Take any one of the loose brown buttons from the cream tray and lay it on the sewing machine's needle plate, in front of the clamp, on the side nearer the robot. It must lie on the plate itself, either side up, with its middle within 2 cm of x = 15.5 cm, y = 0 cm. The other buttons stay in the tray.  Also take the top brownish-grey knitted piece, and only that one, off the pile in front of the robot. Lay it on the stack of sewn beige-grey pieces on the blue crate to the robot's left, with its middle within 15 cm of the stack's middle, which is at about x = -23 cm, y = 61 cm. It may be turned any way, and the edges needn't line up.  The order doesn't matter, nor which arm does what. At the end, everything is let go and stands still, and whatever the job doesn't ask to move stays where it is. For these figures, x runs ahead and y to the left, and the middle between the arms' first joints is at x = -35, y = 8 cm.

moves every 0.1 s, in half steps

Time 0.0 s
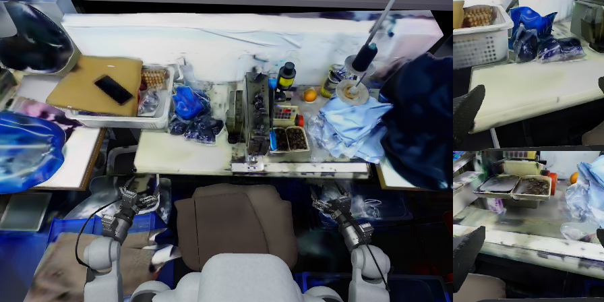C562 R591731341477526594597502524101e599741184 L428734346527528592596499472101e417742190

R491500529491502499460
R482498557482502496460
R478486541492498496460e573484551
R479488543492500496460e594450546
R479512554479502495465
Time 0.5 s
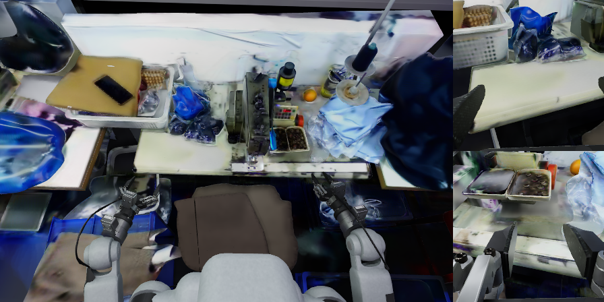C562 R588732352480538590598503521040e617735199 L428734346527528592596499472101e417742190

R472500565481500494478
R476504565481502494491e613396611
R479508567481502494500e591396621
R481506566480502492500
R481506568480502492500
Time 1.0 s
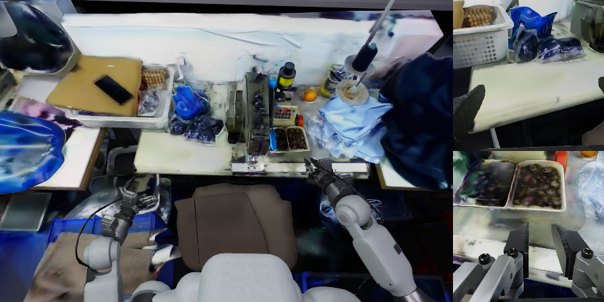C562 R582734368484555582598503518025e641711228 L428734346527528592596499472101e417742190

R483504567483502493500e523438621
R485502560485502494500e513442604
R492498545490502495500
R496496537492502496500
R492502532491502499500
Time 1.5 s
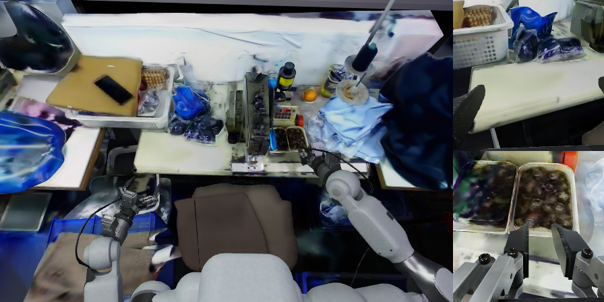C562 R578735379486564576599502516025e644701249 L428734346527528592596499472101e417742190

R495502529493502498500
R496500525495502498500
R496502520495500498500
R498500518
R499500515497502497500
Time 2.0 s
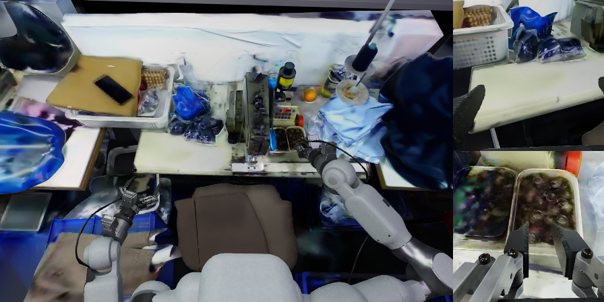C562 R577736385488568572599501515025e643696258 L428734346527528592596499472101e417742190

R496504514495502498500
R494500515
R501500510497500499500
Re500482506
hold
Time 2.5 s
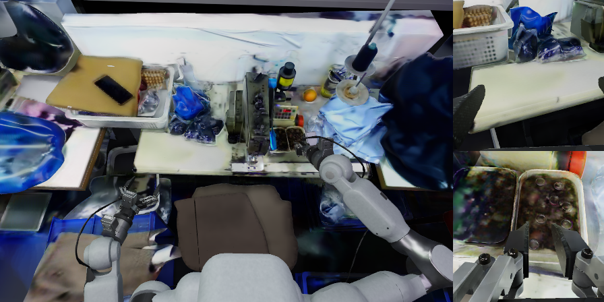C562 R576736387489570570599500515025e642692262 L428734346527528592596499472101e417742190

hold
hold
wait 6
R499508511
R498518520
R498522520
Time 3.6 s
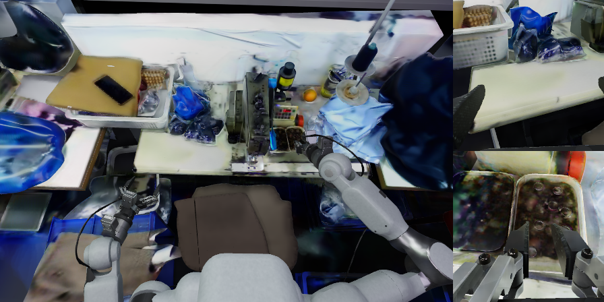C562 R576738390489570571599500515025e642692264 L428734346527528592596499472101e417742190

R499524515e496488514
R498520513e498482511
R499512511
R499510509
R498514507
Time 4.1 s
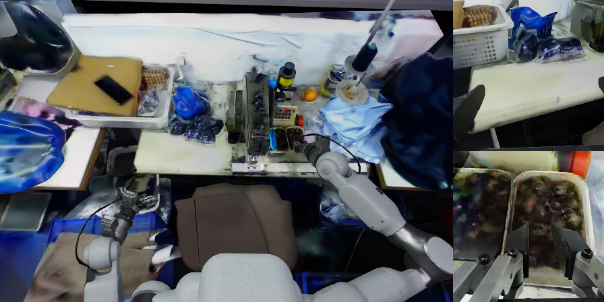C562 R576741393489570571599500515025e641691266 L428734346527528592596499472101e417742190

R499516504
R498516501e501480504
R497512499e501476504
R502504499500500500476
R500502500500500500476
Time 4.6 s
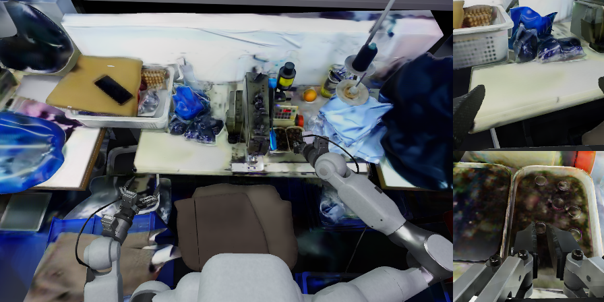C562 R575744393489570570599501515013e641688267 L428734346527528592596499472101e417742190

R502502499500500500486
R500500500500500500489
R500502500500500500489
R500502500499500498489
hold
hold
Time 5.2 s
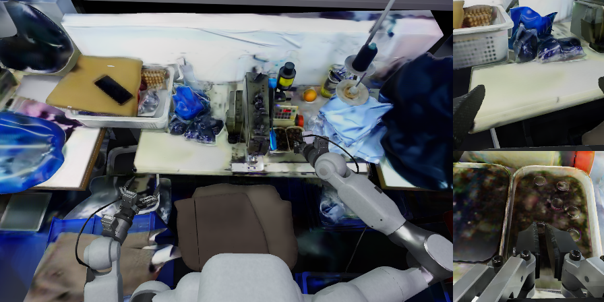C562 R576744393489570570599501515012e641688266 L428734346527528592596499472101e417742190

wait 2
R497472486
R493446473500498500490
R477444459505490502490
R466462446507484502490
R464480438507484502490
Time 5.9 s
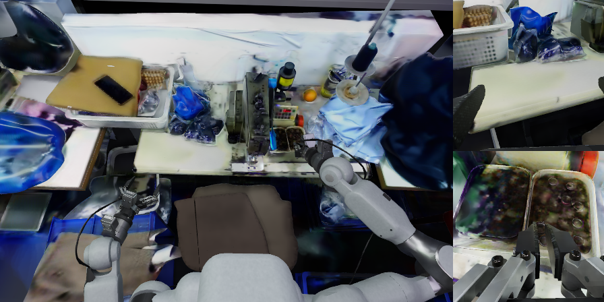C562 R572735383484569571598501522012e644686259 L428734346527528592596499472101e417742190

R460484440507484502490
R458488439505482502490
R456488439505482502490
R451490445507484502490
R444494448507484502490
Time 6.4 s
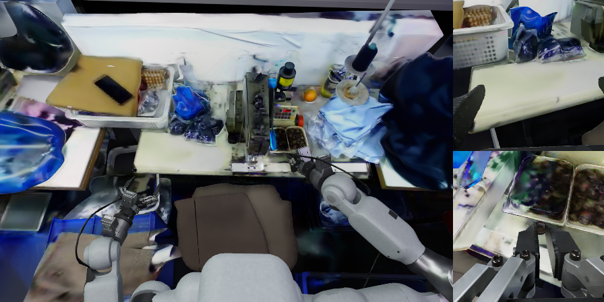C562 R561732369472564571593501536012e646684249 L428734346527528592596499472101e417742190

R442496448505484502490
R438500456505486502490
R433500464505488502490
R429504465503488503490
R428506476503488503490
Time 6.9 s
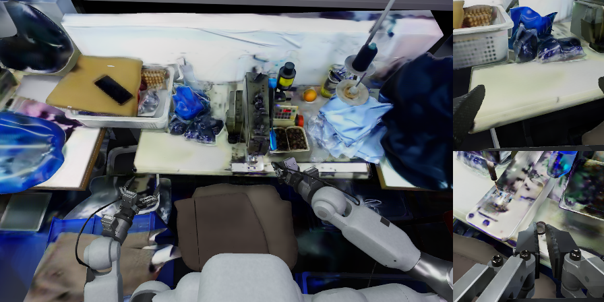C562 R547732360463561571589501546012e646684249 L428734346527528592596499472101e417742190

R435512484503492503490
R447512489503494501490
R456510490503494501490
R475504494
R484510501e496494518
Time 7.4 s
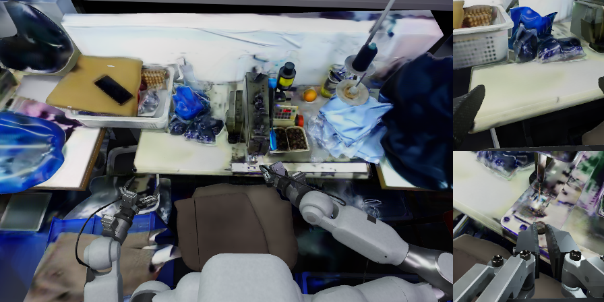C562 R534734358459558570586501550012e644687257 L428734346527528592596499472101e417742190

R486512509e493494523
R487510511
R491508511
R491506510
R493508509
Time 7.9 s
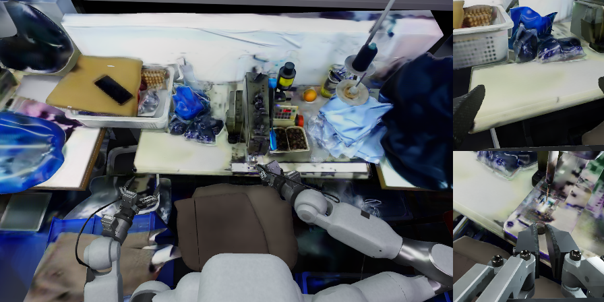C562 R531737360459558570586501551012e643687261 L428734346527528592596499472101e417742190

R490510508
R492510507
R497504503
hold
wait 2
R501500502500500500519
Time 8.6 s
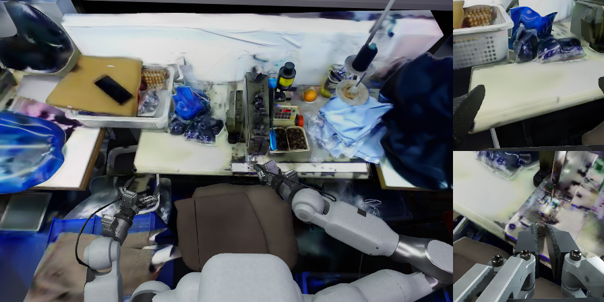C562 R530738361459558570586501551012e642687263 L428734346527528592596499472101e417742190

R500500500500500500519
R500500500500500500515
R500500500500498500505
hold
hold
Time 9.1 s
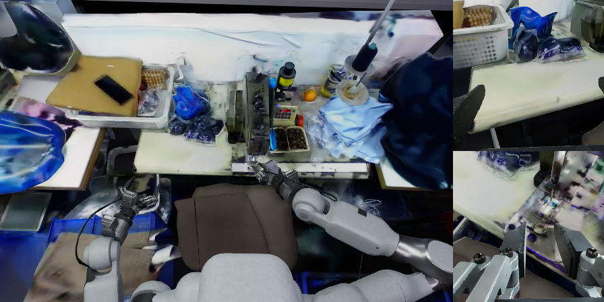C562 R530738361458558570586501551030e642687263 L428734346527528592596499472101e417742190

hold
R507486489
R514472478
R519448468
R524434464
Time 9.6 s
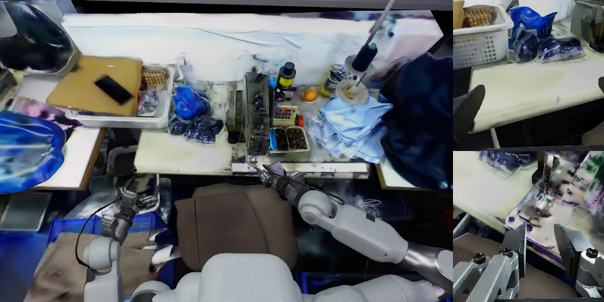C562 R534732356459559569586501551030e644685257 L428734346527528592596499472101e417742190

R523432469
R519438474
R509464484
R501484496
R497498497
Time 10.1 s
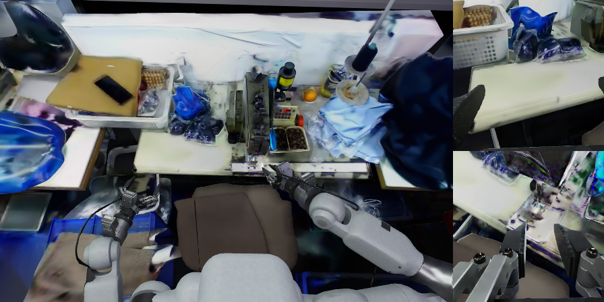C562 R538723352459558570586501551030e646682248 L428734346527528592596499472101e416742190

hold
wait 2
L517520494488498502460
L536542488479496505460
L552546484475500507463e454468501
L553550482470500506481e393414503
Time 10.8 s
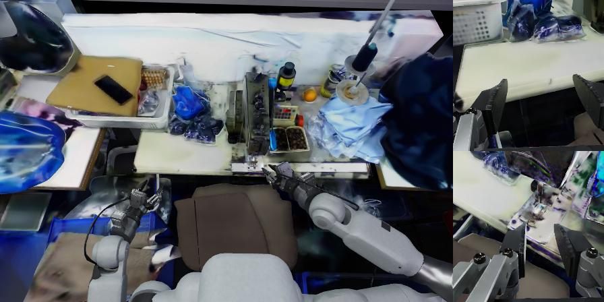C562 R537723352458558570586501551030e646682248 L433742345523543587597497476060e410738191

L542542481475500507492
L542552475473500507500
L541558473470498506500
L536546475477502506500e418420550
L531546472475502507500e427426563
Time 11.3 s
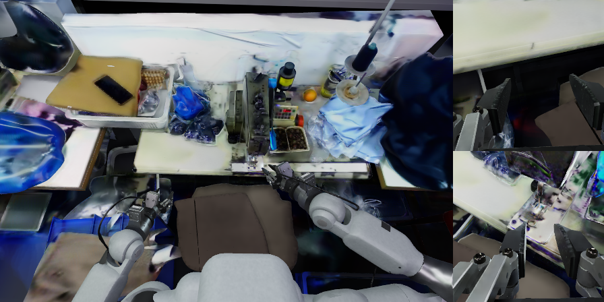C562 R537723352458558570586501551030e646682248 L441754339518563575598496479056e386716201

L529558469469498509500
L526540478477500508500
L524538477479500505500e452442580
L521552469470498506500e443412611
L513542476477500506500
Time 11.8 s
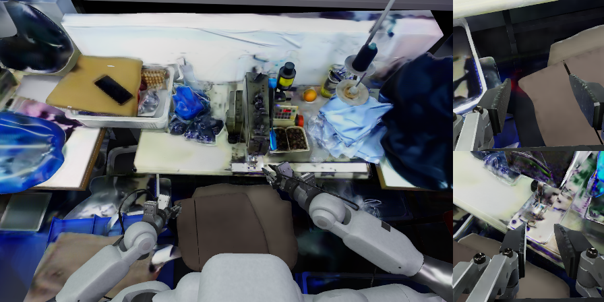C562 R537723352458558570586501551030e646682248 L447766332514580559598496483056e373702221

L505540477479498507500
L507554466471496508500e486476583
L502540474477498508500e499508551
L505536479480498505500
L502540474479498505500
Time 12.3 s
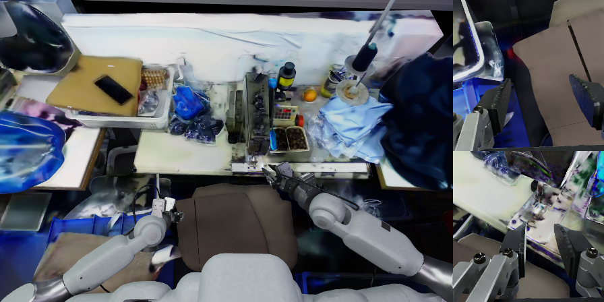C562 R537723352458558570586501551030e646682248 L447777324507591541599499486056e371701236

L504538475480498503500e511540526
L502522487488498502500e501502527
L497518491491498503500
L495520487488498502500
L498518488490498501500e498494520
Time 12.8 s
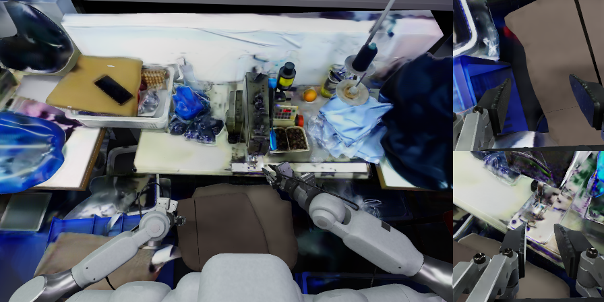C562 R537723352458558570586501551030e646682248 L448784318504596527599499488056e372707241

L497514491492498503500e496484520
L495512491494500502500
L495512493494500502500
L495512493492498503500
L499512492494498500500e498488520
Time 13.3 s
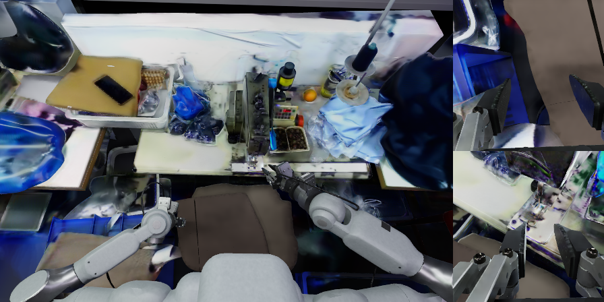C562 R537723352458558570586501551030e646682248 L447787316502598522599500489056e373707244

L501508496e494474519
L494504500
hold
hold
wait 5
L500518500
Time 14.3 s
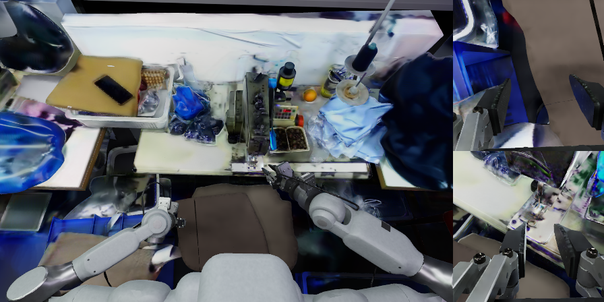C562 R537723352458558570586501551030e646682248 L447788316503598521599500489056e372704246

L500536500
L502548493
L503548490
L501536491e501500515
L502530493e500492517
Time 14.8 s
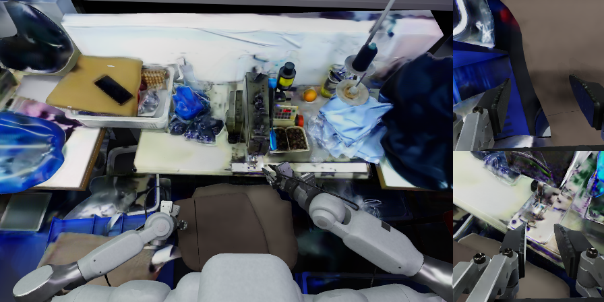C562 R537723352458558570586501551030e646682248 L448798315503598521599499489056e373706246

L497524499
L499522498
L501516497
L501514496
L502516495e501496515
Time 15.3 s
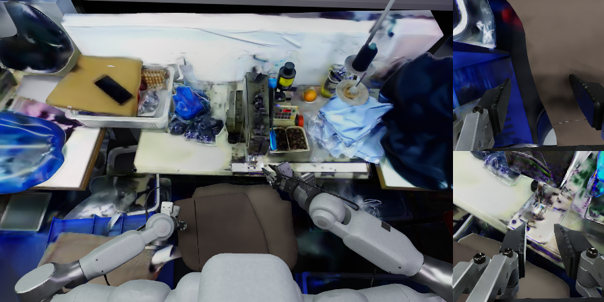C562 R537723352458558570586501551030e646682248 L447802316502598521599500489056e373707247

L503514497e500492517
L499512498
L498512501
L499508498498500501460
L501504497498500501460
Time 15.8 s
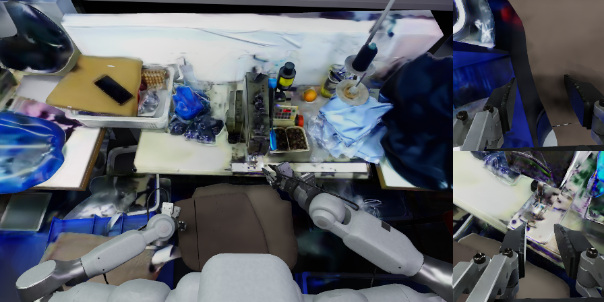C562 R537723352458558570586501551030e646682248 L447805316502598521599500489045e373706249

L501502497498500501460
L501502497498502501473
L501502497500502500486
hold
hold
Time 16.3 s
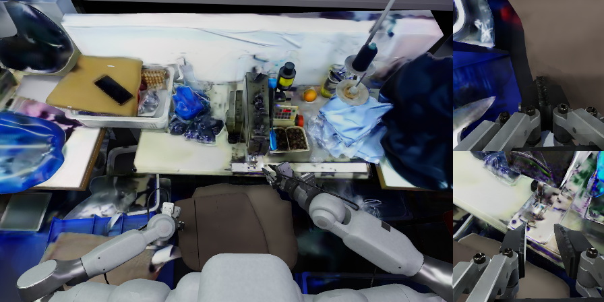C562 R537723352458558570586501551030e646682248 L447805316502598521599500488000e373706249

hold
hold
hold
hold
hold
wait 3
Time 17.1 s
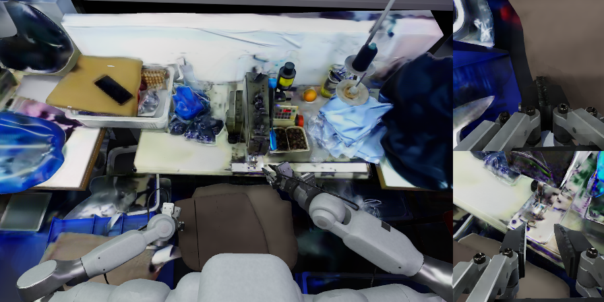C562 R537723352458558570586501551030e646682248 L447805315502598520599500488000e373706249

hold
hold
hold
hold
hold
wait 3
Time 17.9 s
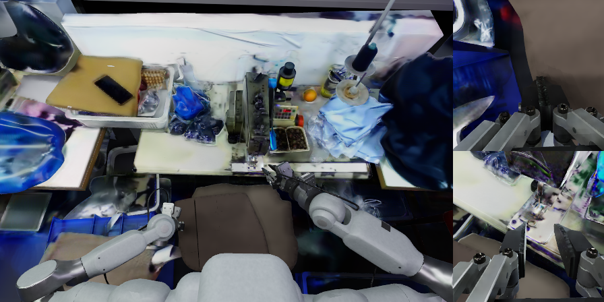C562 R537723352458558570586501551030e646682248 L447805315502598520599500488000e373706249

L498488501
L496476501
L497478503501496491540
L498486505500492483540
L490494501499488479540
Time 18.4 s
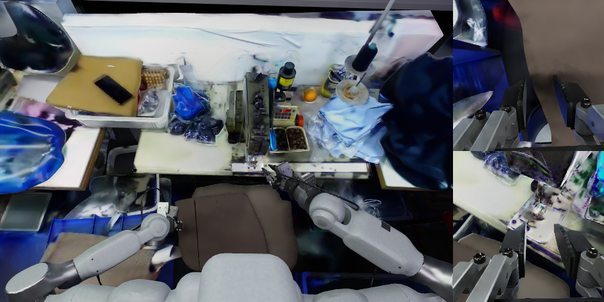C562 R537723352458558570586501551030e646682248 L448802315511597520599491492032e371699246

L488496502500486475524
L484496501500486475511
L484498501498486475505
L485498501498486477500
L484498501500488481500
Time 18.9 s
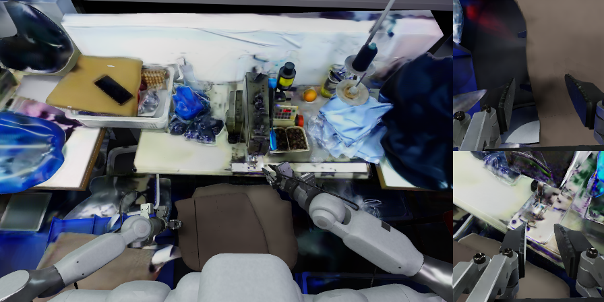C562 R537723352458558570586501551030e646682248 L447800315532592523594467503048e368684241

L489502498499494490500
L491504499
hold
hold
L501514504501498496500
L504524505500498494500
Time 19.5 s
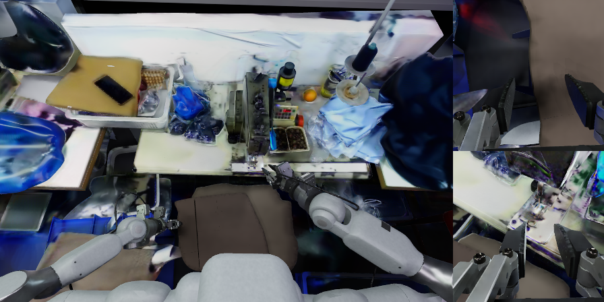C562 R537723352458558570586501551030e646682248 L447800315535591523593463504048e368682240

L501524502500500494500
L501518504
L499518504501500497500
L503516503501500496500
L501514502
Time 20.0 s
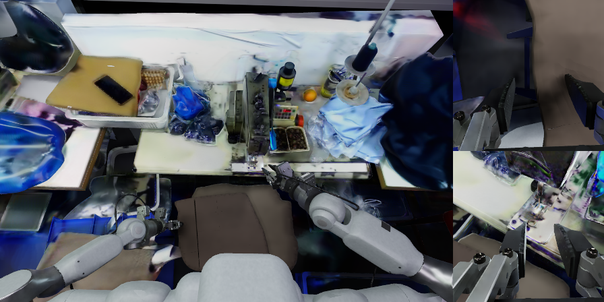C562 R537723352458558570586501551030e646682248 L448806316539589524591459504048e368686241

L499512503
L501514504
L501510502
L500504500500500500460
L498502501500500500460
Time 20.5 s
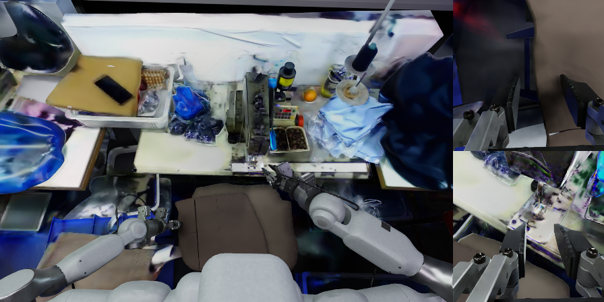C562 R537723352458558570586501551030e646682248 L448807317540589524591458504029e368688241

L498502501500500500462
L498502501500500500480
L499502498500500500491
L499502498500500500491
L500502500500500500491
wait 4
L495472498499500509491
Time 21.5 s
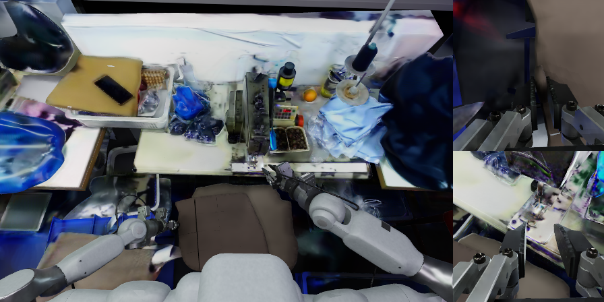C562 R537723352458558570586501551030e646682248 L447807316538589523591460505010e368687241

L492444496498502518491
L498406501498504526491
L501384502498504530491
L502374506501506527491
L496376508502506523491
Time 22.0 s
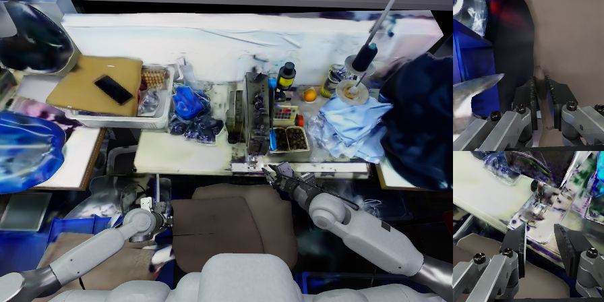C562 R537723352458558570586501551030e646682248 L443785314515597517599484506010e368682240

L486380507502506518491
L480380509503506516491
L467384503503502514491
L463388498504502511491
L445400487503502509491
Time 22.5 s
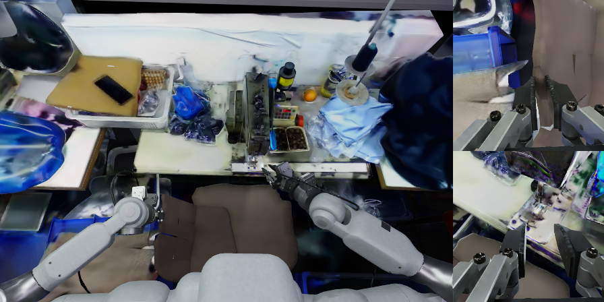C562 R537723352458558570586501551030e646682248 L435757312504599516600496504010e371669234

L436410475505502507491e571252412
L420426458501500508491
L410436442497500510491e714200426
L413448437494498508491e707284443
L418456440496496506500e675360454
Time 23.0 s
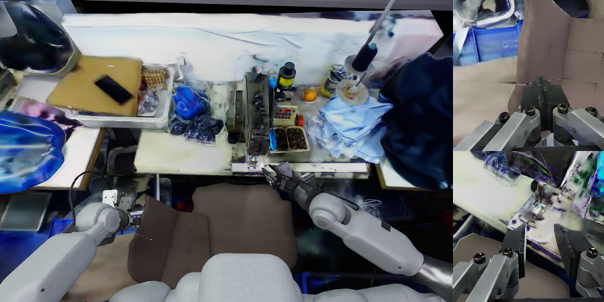C562 R537723352458558570586501551030e646682248 L420743304502598517600498502000e399616216

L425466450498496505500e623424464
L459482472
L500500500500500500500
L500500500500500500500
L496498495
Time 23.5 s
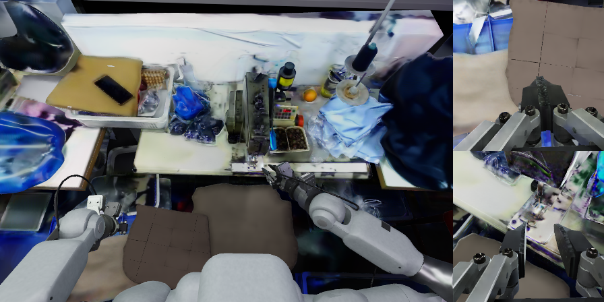C562 R537723352458558570586501551030e646682248 L411739298499599516600500503000e414607213

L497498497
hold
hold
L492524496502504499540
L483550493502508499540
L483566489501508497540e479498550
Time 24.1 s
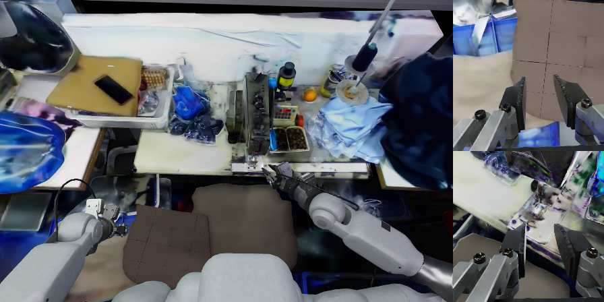C562 R537723352458558570586501551030e646682248 L408745298499598518600501499032e409610214

L483568487499508498527e488488568
L479566477496508499515
L482564485499508498507
L479566488501508497500e462520549
L479564488499506498500e465518550
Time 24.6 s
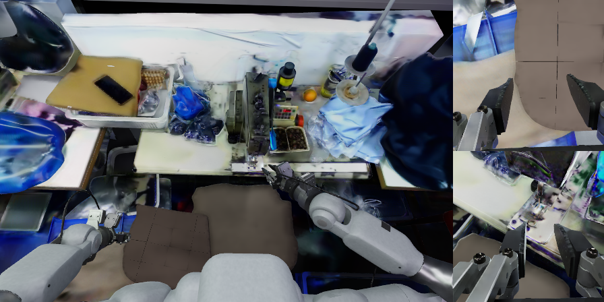C562 R537723352458558570586501551030e646682248 L403760296501598519600501491051e403611226

L478564484497506499500
L477566489502508499500
L477562489502508499500
L478564486499508498500
L478562491500508500500
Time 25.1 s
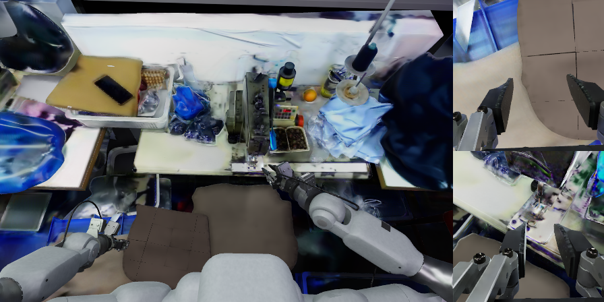C562 R537723352458558570586501551030e646682248 L397777293503598519598500482051e391621235

L480554490500506500500
L487536494
L488530496500502500500
L489528498502504499500
L490526495
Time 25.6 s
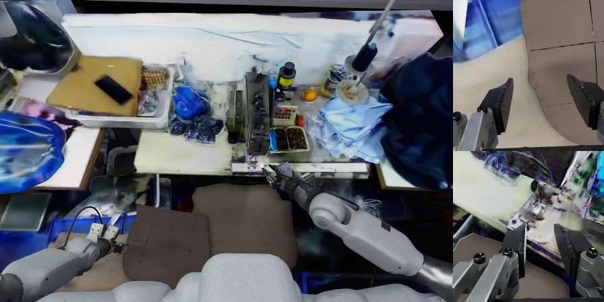C562 R537723352458558570586501551030e646682248 L394786291504598520598500478052e385628238

L492520496500502500500
L495516498
L494514500
L496514499500502500500
L496514499
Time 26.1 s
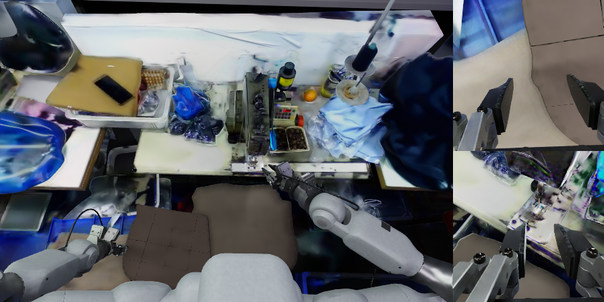C562 R537723352458558570586501551030e646682248 L392790291505598519597500477052e383632240

L496514499502502499500
L498508501
hold
hold
hold
L500518500
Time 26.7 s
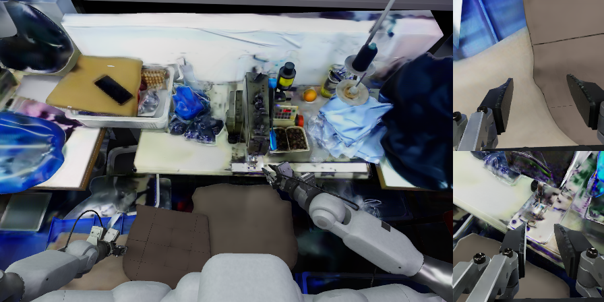C562 R537723352458558570586501551030e646682248 L391792290505598520597500476052e382633240

L498532501
L498534501
L496518501
L499514503
L498516505
